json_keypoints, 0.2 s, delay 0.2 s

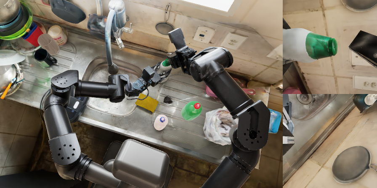R 573 48 287, 37 44 -82, 76 -65 0, 0. L 565 51 163, 87 -47 -17, -47 -88 -1, 41. Camera 124 5 1201, 24 10 -96, 38 -93 -1
{"right": {"points": [528.1, -4.6, 385.3, 565.4, 54.7, 287.3, 580.6, 41.7, 287.3]}, "left": {"points": [461.3, 107.0, 184.3, 550.9, 24.2, 163.1, 579.8, 77.7, 163.5]}}

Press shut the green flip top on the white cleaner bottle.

{"right": {"points": [524.9, -7.8, 428.6, 548.2, 65.5, 331.4, 595.6, 24.8, 332.1]}, "left": {"points": [461.2, 106.8, 184.3, 560.4, 41.8, 163.3, 569.9, 59.4, 163.3]}}
